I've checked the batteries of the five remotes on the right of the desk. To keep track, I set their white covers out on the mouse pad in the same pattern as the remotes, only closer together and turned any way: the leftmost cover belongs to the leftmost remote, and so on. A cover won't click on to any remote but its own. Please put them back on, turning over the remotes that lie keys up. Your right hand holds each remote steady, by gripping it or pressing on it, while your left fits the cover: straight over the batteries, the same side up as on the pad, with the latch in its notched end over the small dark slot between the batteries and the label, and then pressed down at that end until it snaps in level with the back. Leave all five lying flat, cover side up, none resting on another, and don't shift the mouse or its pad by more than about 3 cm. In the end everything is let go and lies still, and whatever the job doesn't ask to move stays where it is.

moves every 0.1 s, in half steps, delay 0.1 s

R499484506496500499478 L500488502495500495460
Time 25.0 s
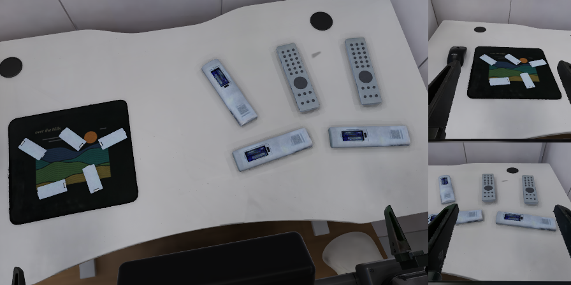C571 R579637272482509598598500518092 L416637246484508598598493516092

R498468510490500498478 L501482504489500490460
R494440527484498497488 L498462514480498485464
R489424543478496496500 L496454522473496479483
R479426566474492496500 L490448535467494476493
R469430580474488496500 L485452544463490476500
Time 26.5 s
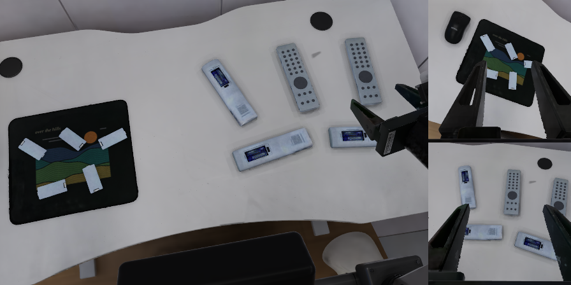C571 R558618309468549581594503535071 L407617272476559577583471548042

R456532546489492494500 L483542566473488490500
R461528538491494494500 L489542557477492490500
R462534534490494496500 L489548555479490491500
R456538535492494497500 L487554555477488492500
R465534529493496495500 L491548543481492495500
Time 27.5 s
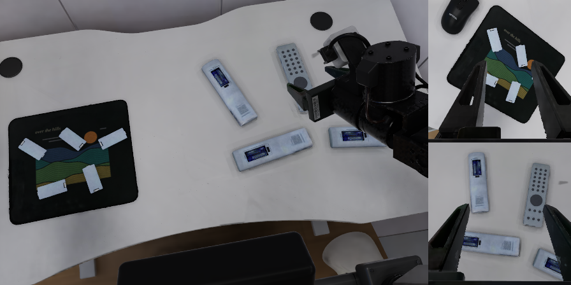C571 R540635325465562570590502544071 L400634296473580554570478568042

R473536516494496497500 L496550526486494496500
R476542512493496495500 L498554524486494496500
R469544515495496495500 L496558528486492496500
R463556516493494495500 L495570532485494495500
R468560513493494495500 L498574528483494495500
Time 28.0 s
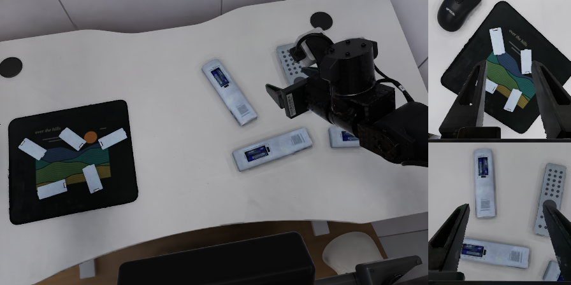C571 R532645330464566566588502547071 L398645303471585544564483575042

R469554513495496495500 L498570524484492497500
R472554510495496495500 L498568522486494498500
R474552508495496495500 L501566518486496496500
R477550506495498495500 L499562516486494496500
R479548505495498495500 L500558514488494498500
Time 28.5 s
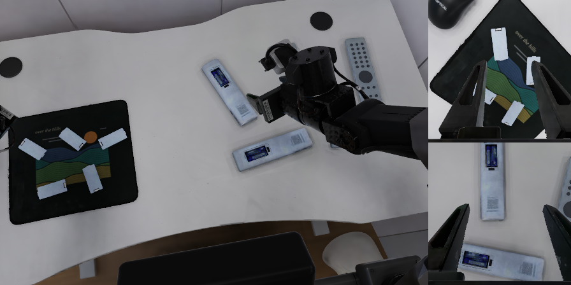C571 R525658332464570561587501550071 L397659308471590533558489581042

R481546503495498495500 L500558510490496498500
R485542504 L503554509490496498500
R485540504496498497500 L501550506490496498500
R488538502 L503548505490498498500
R488536500496498497500 L501546504492496499500
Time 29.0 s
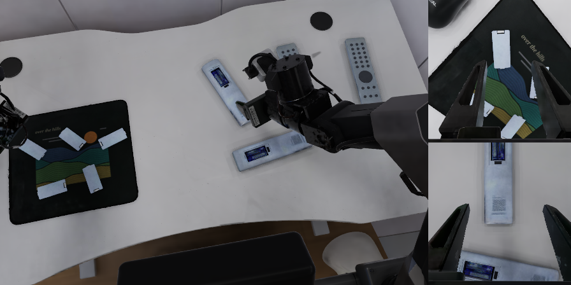C571 R520668333465573558586501551071 L396671311470592526554494584042

R490532500496498497500 L503540505494496497500
R492530499 L504536503494498497500
R496518501 L504524501
R496516499498498498500 L504522501496500499500
R496516499 L504520503496498499500
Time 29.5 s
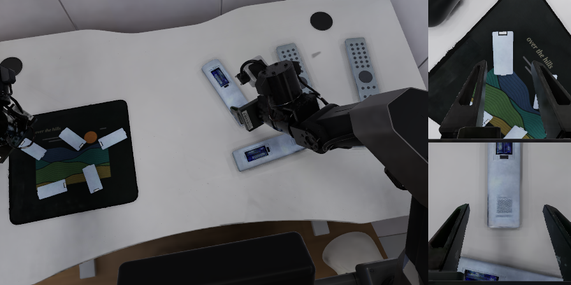C571 R518674333465575557585501552071 L395678311470593522552497585042

R496514499 L504518501
R496512499498500498500 L504518501
R496514499 L504518499496500497500
R498512500 L504516499
R498512500498500498500 L504516499
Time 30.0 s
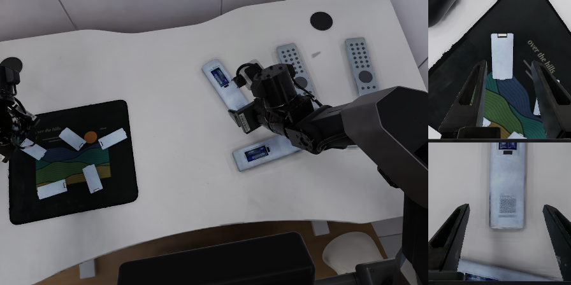C571 R517677333465576555585500553071 L395681312470593520551498586042

R498512500 L504516499496498499500
R500510500 L504514499
R502506500 L504510499
L504504499
L504502499
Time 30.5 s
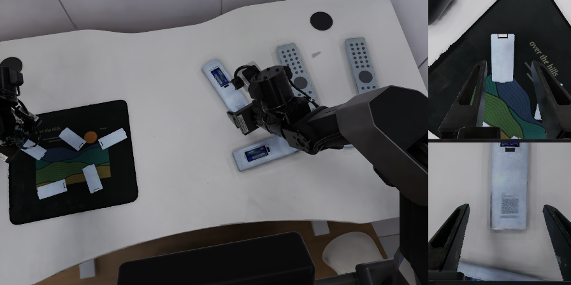C571 R516679333466576555585500553071 L395683312470594519550499587042

L504502499
L504504499
L504504499
L504502499
hold
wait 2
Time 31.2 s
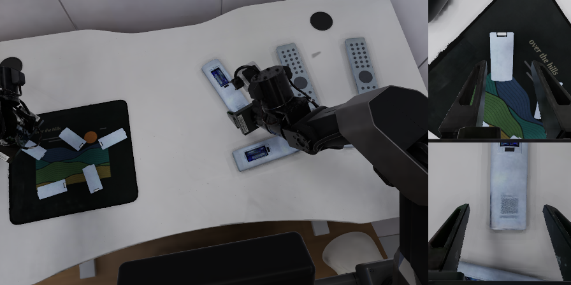C571 R516679333466576555585500553071 L396683312470594518550499586042

hold
R500514500 L498512498
R502526502 L497524493
R502534502 L497530493
R502536500 L495532491
R502532500 L495528493
R502528500 L495526493
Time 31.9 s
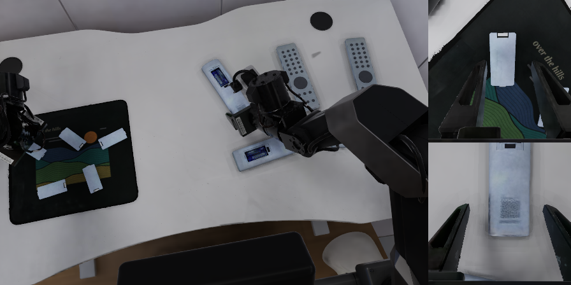C571 R516685334466576556585500552071 L396688312470593519550499586042

R504518501 L495518495
R502516500 L494514497
R502516500 L496514499
R502514498 L496512497
R502514498 L496512497
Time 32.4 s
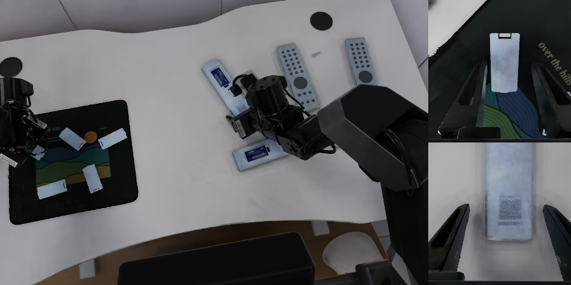C571 R516689334466576556585500552071 L396692311470594519550499586042

R500512500 L496514497
R500510500 L496512499
R500512498 L496506497
R500512500 L496502499
R500510498 L496502499
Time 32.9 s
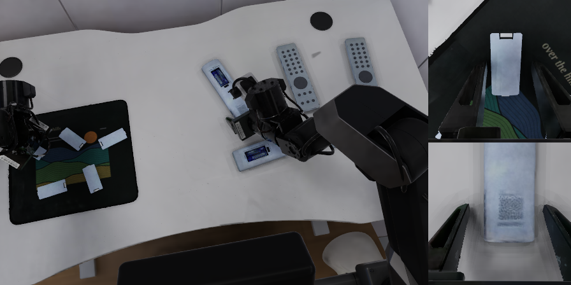C571 R516692334466576556586500552071 L396693311470594519550499586042

R502504498 L496502499
L496502499
L496502499
L496502499
L496502499
L496502499
hold
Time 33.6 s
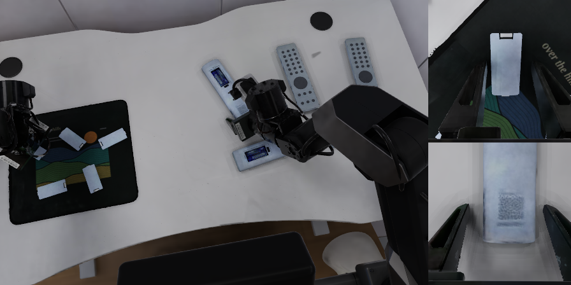C571 R516693334466575556585500552071 L396693311470594519550499586042

R500502500
R500504500
R500506500
R500508500
R500510498
R500510498
R501512496
R501514496
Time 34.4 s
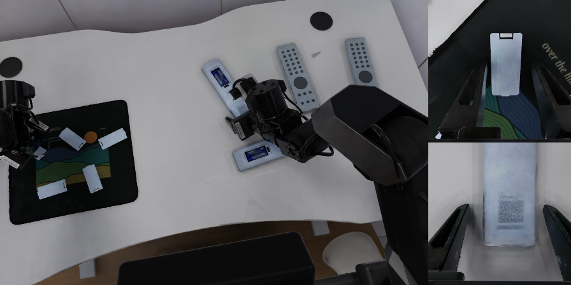C571 R516692335465574557585500552071 L396693311470594519550499586042

R500500500500500500500
R500500500
hold
hold
R500500500 L498502500500500500479
R500496500 L498504500500500500479
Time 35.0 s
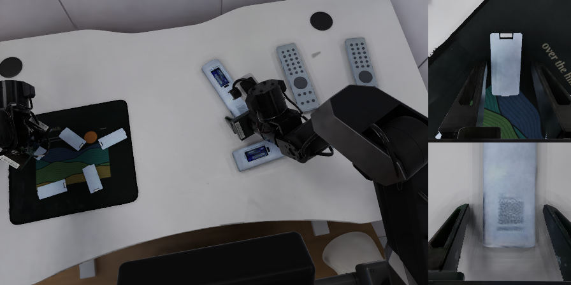C571 R516692335465574557585500552071 L395693311470594518550499586037

R500496500500500500465 L499504504502500498488
R500498500500500500465 L502504502500500498494
R500498500500500500479 L502504502500500500494
R498498502502500500487 L502504502500500500494
R498500500500500500487 L502504500500500500504
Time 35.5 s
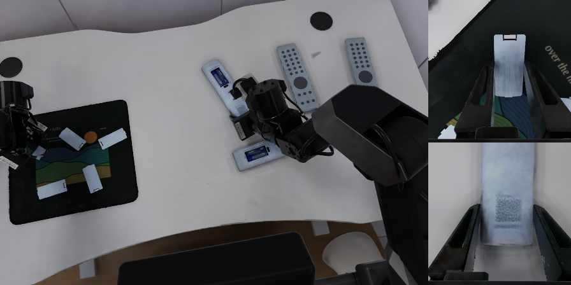C571 R516692335466575557585500552049 L395693311470593519550499587027

R498498502500500500487 L502504500
L502504502
L502504502
L502504502
L502504500
L502504502
L502504502
L502504502
L502504502
R500482498 L502484502498502500500
R500464500 L502466502
R490446484502494502490 L508450499494516499500
R478436470504490503490 L514440502490528498500
R465450454506482503490 L520448503490532496500
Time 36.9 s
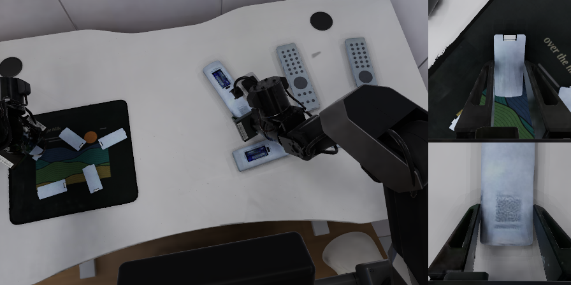C571 R517688332466577554584500554049 L396689310472595516557503582027

R459472443504478503490 L526462502490534496500
R472490459502486502490 L520478499492520499500
R472492461502486502490 L526484500492522497500
R465490452502482502490 L533486499488534496500
R461488443501478504490 L537486498488538496500
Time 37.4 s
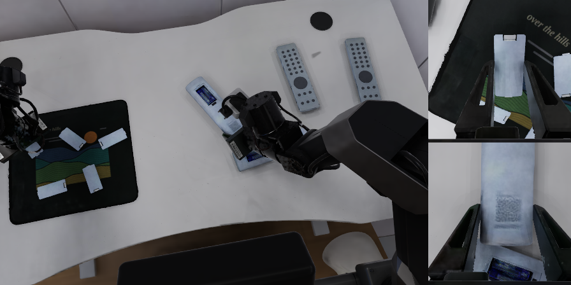C571 R510684320459577549576499565049 L400683310478597513576508565027

R463488441503480505490 L538488500488538496500
R472490445504482503490 L539490498489538494500
R475492443502482502490 L539492498489538494500
R478490448502484502490 L539494496489538494500
R478490450502484502490 L539496496489538494500
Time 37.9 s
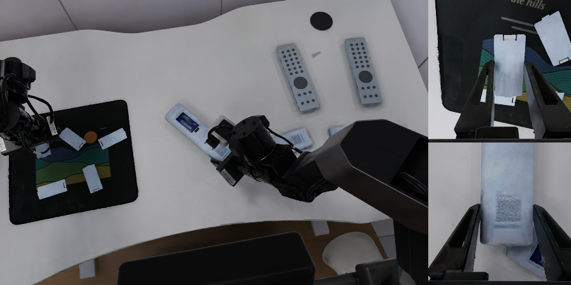C571 R503683306452577541565500576049 L407682309486598510593510535027

R479490454504486503490 L539496496489538494500
R481492456503486505490 L539496496491538494500
R480494458501486504490 L539496496491538492500
R482498463502488502490 L539496496491538492500
R481504467502490502490 L539496496493538493500
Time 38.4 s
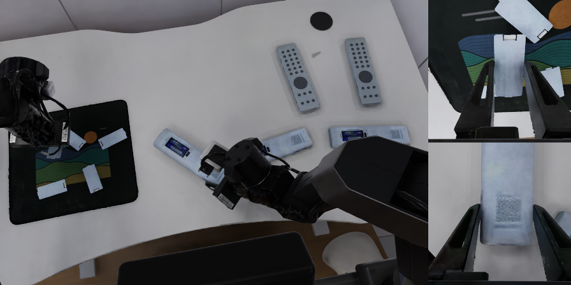C571 R500684294447577535555500583049 L415681309493600505600507500027

R482510473501492504490 L539496496493538493500
R489518482502494502490 L539496494493540493500
R492522489 L539496496493540491500
R493520495 L539496494493538491500
R494518499 L539496494495538491500
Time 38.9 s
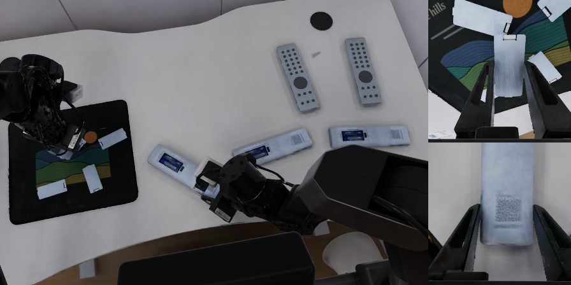C571 R497688288445577532551500586049 L423681308501600500594499466027

R496514501 L539496494495538491500
R496514501 L539494494495538491500
R495512503 L537496496498538489500
R495510503 L537496494498540489500
R498506502 L537496494498538489500
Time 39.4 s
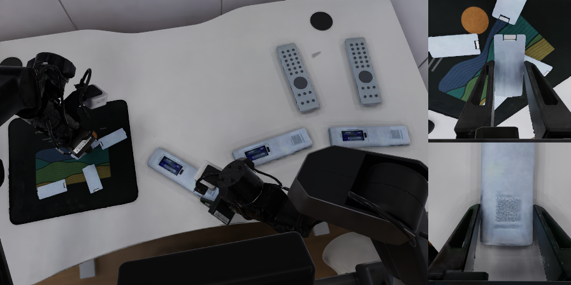C571 R497692288444576533551500586049 L431681307509600496576491436027

L539496494498538489500
L539496494498538489500
L537496494498538488500
L537496494500538488500
L537496494500538488500
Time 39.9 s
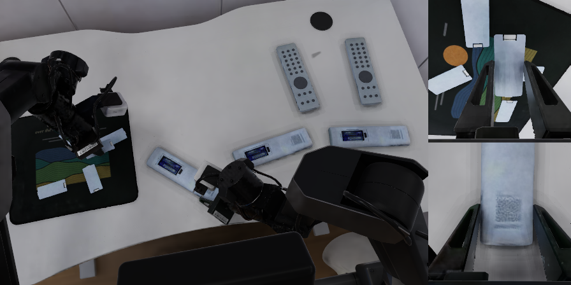C571 R496692288444576533551500586049 L438681307516598491549484414027

L540494492502538488500
L538496492502538488500
L538494492502538486500
L537494494502536486500
L537496494502536486500
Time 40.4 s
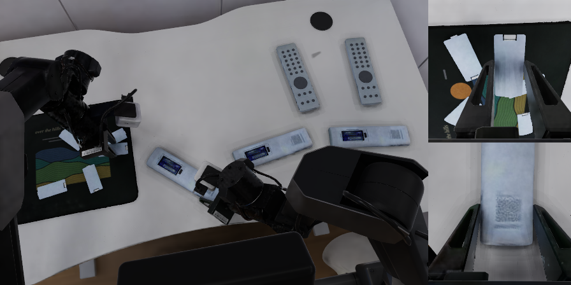C571 R496692288444576533551500586049 L446681306524596487515483403027

L538496492502536486500
L538498492504536486500
L538496492504538486500
L538496492504536486500
L538498492506536485500
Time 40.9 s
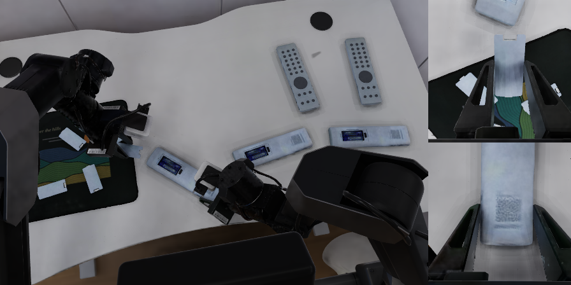C571 R496692288444576533551500586049 L454681306531594482481488403027

L540500490506536485500
L540500490506534485500
L542502489504526488500
L540504488504520490500
L538506490503514494500
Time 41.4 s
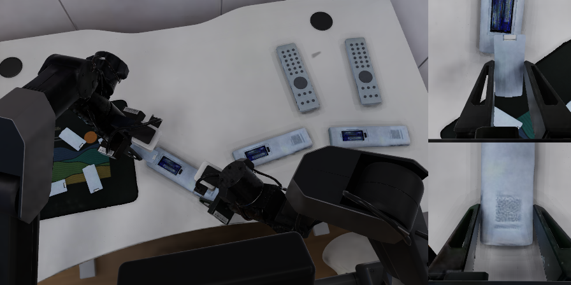C571 R496692288444576533551500586049 L463682305537591479454498411027

L534508489501508496500
L524504492
L518506491
L517508493
L518506491
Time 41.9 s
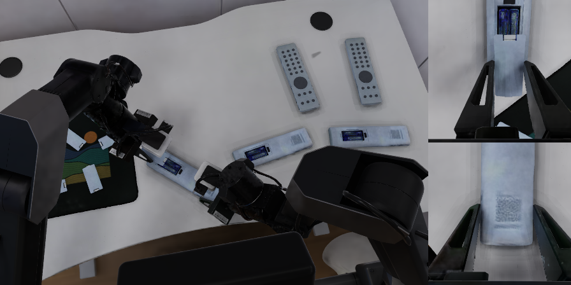C571 R496692288444576533551500586049 L468684304538590479450501413027

L516504490
L516504490
L513502492
L515502492
L515504492
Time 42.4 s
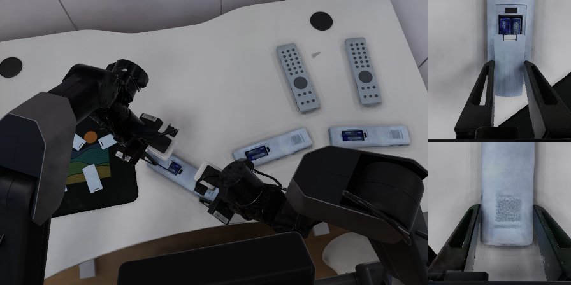C571 R496692288444576533551500586049 L470686303538590478450500414027

L513502492
L509498493
L507496495
L505496495
L505494497
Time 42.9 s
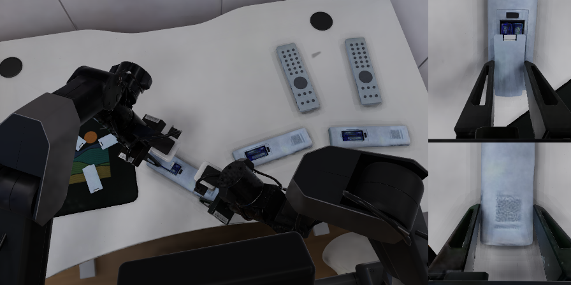C571 R496692288444576533551500586049 L471687303538590478450500414027

L507494497
L505496497
L503498496
hold
hold
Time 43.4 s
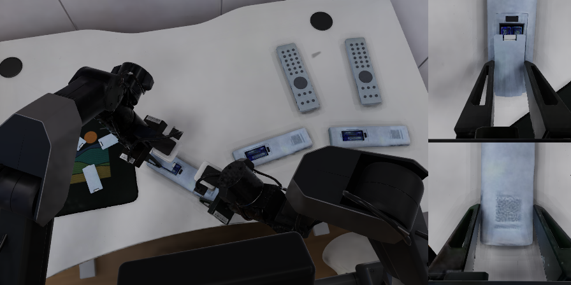C571 R496692288444576533551500586049 L472687303538590478449500414027

L507500495
L511504492
L512506490
L512506490
L512506490500502500500
L512506490
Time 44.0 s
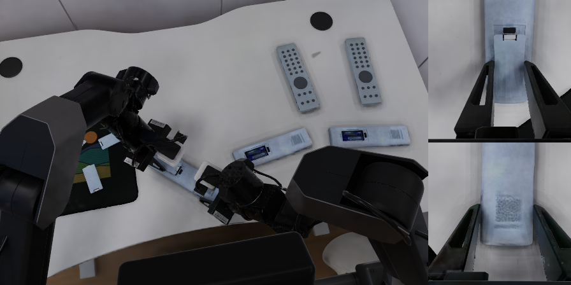C571 R496692288444576533551500586049 L474688300538590477449500414027

L509504493
L505502497
hold
hold
hold
L500500500502500500514
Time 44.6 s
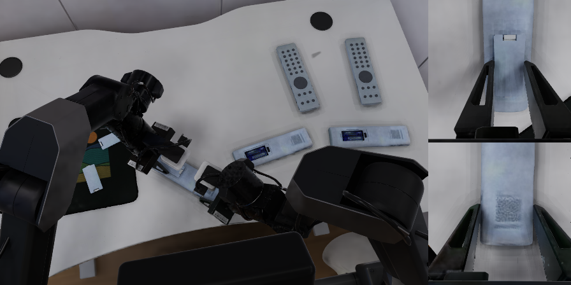C571 R496692288444576533551500586049 L476689299538590477449500414027

L500500500502500500512
L500500500500500500507
hold
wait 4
L500492500
L500484500
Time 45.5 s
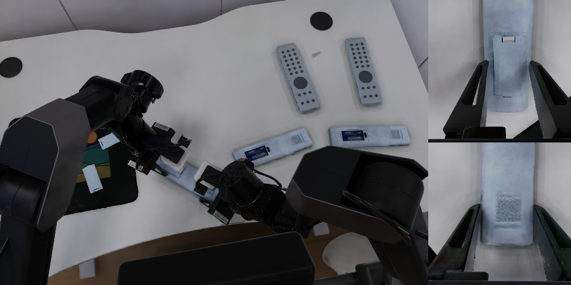C571 R496692288444576533551500586049 L476688299538590477449500414038

L505482495
L513478494
L520484487500502500496
L525492484
L522500487502502500479
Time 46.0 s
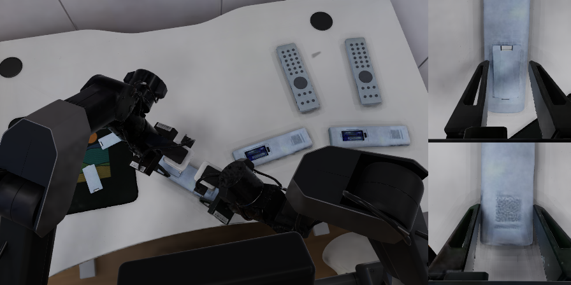C571 R496692288444576533551500586049 L478685298538590477449500414036

L516504490502502500481
L507510495500500500490
L502514498
L502518500
L500518500
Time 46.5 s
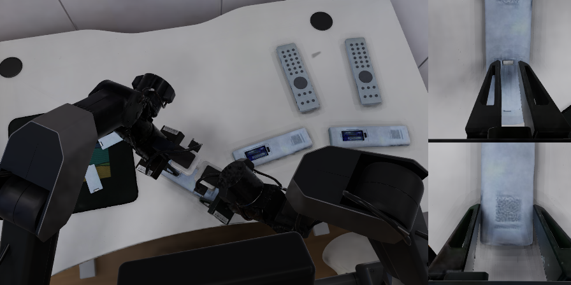C571 R496692288444576533551500586049 L481686297538590478449501414016

L500520498
L498518498
L498516498
L498512500
L498506500
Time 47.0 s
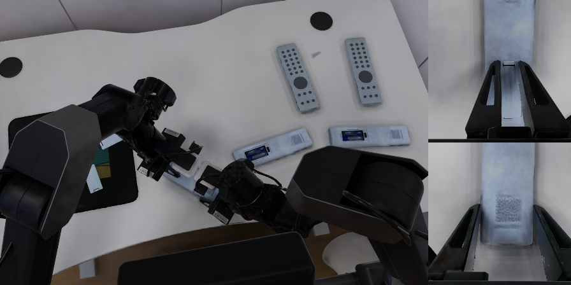C571 R496692288444576533551500586049 L481689296538590478449501414016

L498506500
L498506500
L498506500
L500506500
L500504500
L500504500
L500486500
L500468500
R500482500 L482444497500496502526
R500464500 L468424499502492500526
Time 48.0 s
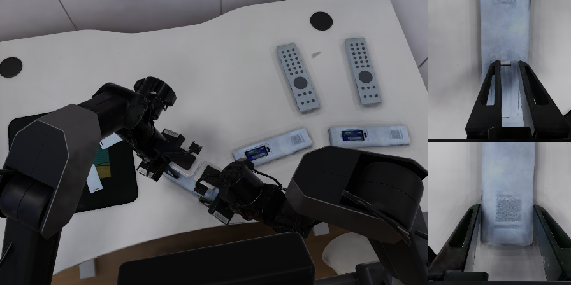C571 R497692288444576533551500586049 L480688295537590476449498414022

R503450517500504502490 L445438499504482501514
R504442537501508504490 L429462499506474503500
R502450537503508505490 L440478496504478503500
R506470548503512505490 L439482498504478501500
R514486563502518502490 L432484497504474501500
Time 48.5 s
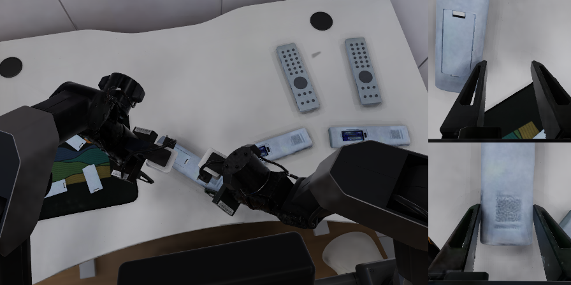C571 R500684292447578534554500584049 L468680294538591482462498408041

R512490553502514502490 L446486497504480503500
R510492552502514502490 L443486499504480503500
R512494561502516502490 L436488498504476503500
R508494548502512502490 L450488498502482500500
R511496546502512502490 L450486498504482501500
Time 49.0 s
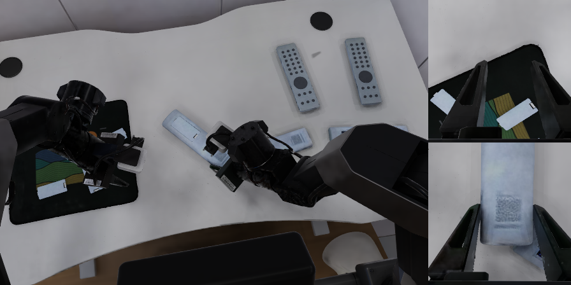C571 R504683305452577541564499577049 L454680293539592489479497402041

R514496553500516502490 L440490496504478503500
R522494564502520502490 L428490494504472503500
R524494563502518502490 L430490497504472503500
R523494556502518502490 L434492495504476503500
R524496552502518502490 L436494496503476505500
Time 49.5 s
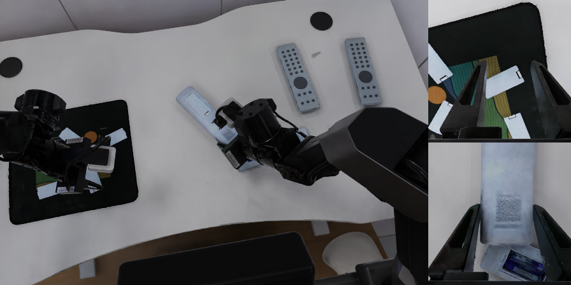C571 R508683317457578546573500568049 L440680291538592497497498400041

R523496548502516502490 L440498494501478504500
R525496549502514500490 L444498495504478503500
R521498546502514500490 L446500497504480503500
R519500544502514500490 L448500496502480502500
R514508537502512500490 L452502496502482502500
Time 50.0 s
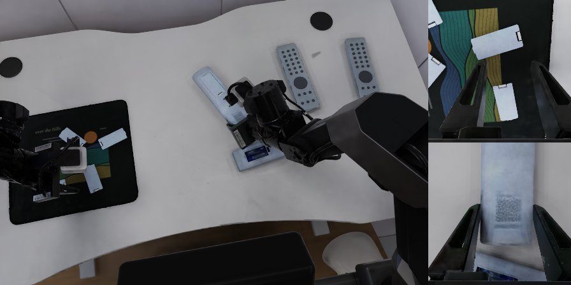C571 R514684327463578551581500558049 L427681290536593504514498401041

R513512534502510502490 L456504497502482502500
R506518525502506502490 L460504498502484502500
R505520519 L462504496502486502500
R500520510 L466504497502488502500
R499518508 L468504497502492502500
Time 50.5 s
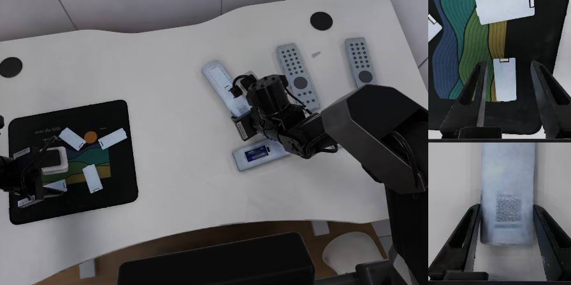C571 R517689333466578553585500553049 L418683289534594508526499404041

R499510504 L480500497
R499508504 L482500497502496500500
R497506504 L482500499
R497506504 L484500499
R499506504 L486500500
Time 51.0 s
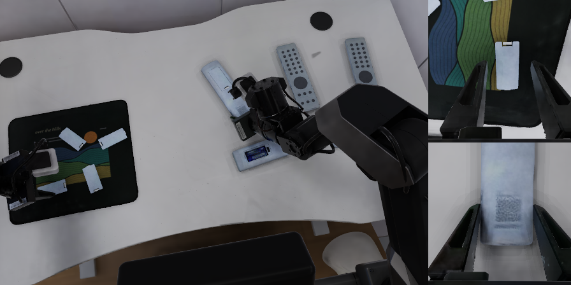C571 R517692334466577554585500553049 L413685288533594510530500404041

R499508504 L486500500502498500500
R500506502 L490498500
R500504502502500500518 L490496500
R500502500500500500518 L488498500
R500502500500500500513 L489496502
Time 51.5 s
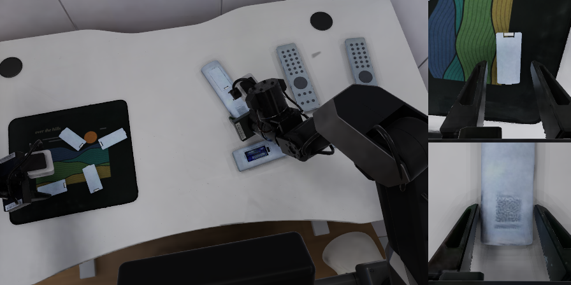C571 R516692334466576555585500553059 L410686288532594510530500405041

L496496501
L498494502
L500494502
L500494500
L500494500
L500494502
L500496502
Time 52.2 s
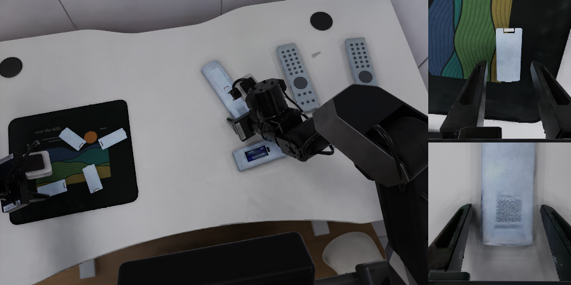C571 R516693334466576555585500553066 L410686288532594510531499405041

hold
R500482500
R500464500
R502450500502492500500
R504444499502482502500
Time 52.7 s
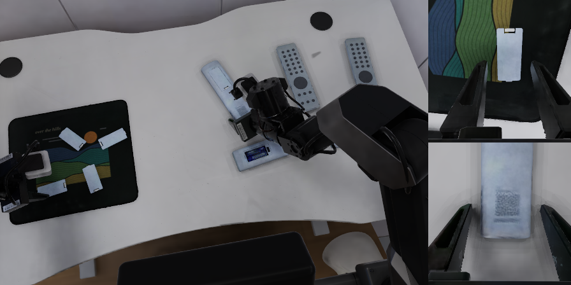C571 R517690333466577554584500554066 L410686288532594510531500405041

R515458496502474502500
R523470494502468502500
R530484489500466502500
R535494485498466500500
R536496488500466500500
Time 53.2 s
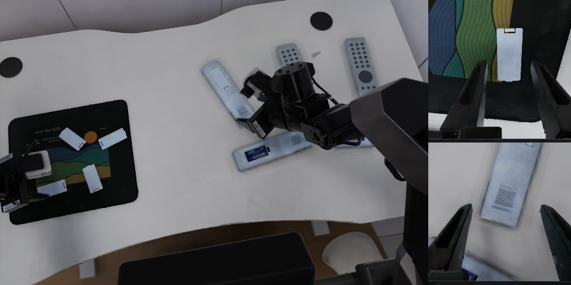C571 R520682331450576543565500576066 L410686288532594510531500405041

R534496487500466500500
R534498487498466500500
R532498489498466500500
R532496493500466500500
R532496491500466502500
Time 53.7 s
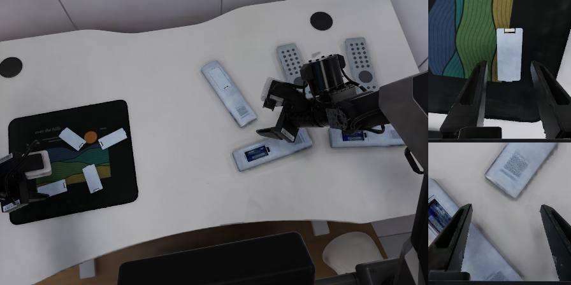C571 R528683326440577523535500594066 L410686288532594510531500405041

R532498489500466502500
R532498489500468500500
R532498491498468500500
R532498491498466500500
R530498491498466500500
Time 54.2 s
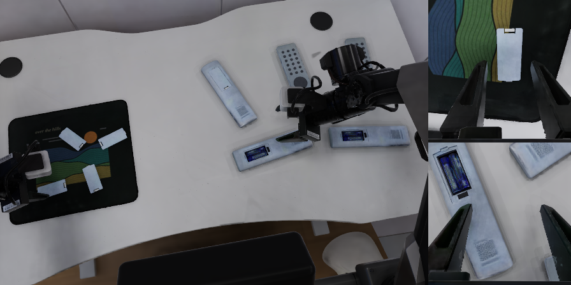C571 R536682322436576501501499600066 L410686288532594510531500405041

R530498491498466500500
R528498492498468502500
R526498492498472502500
R514498498498486500500
R512498498500492500500
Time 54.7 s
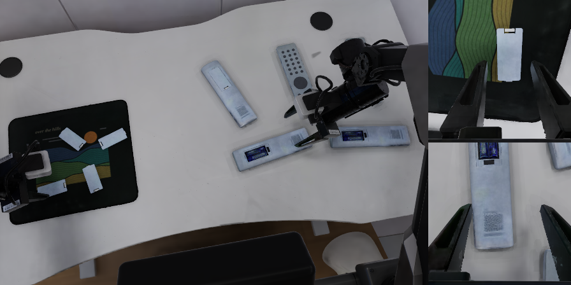C571 R542682318438576482472500596066 L410686288532594510531500405041

R513498496502488500500
R513500496500492500500
R511500498500496500500
R513498496500496500500
R511498498
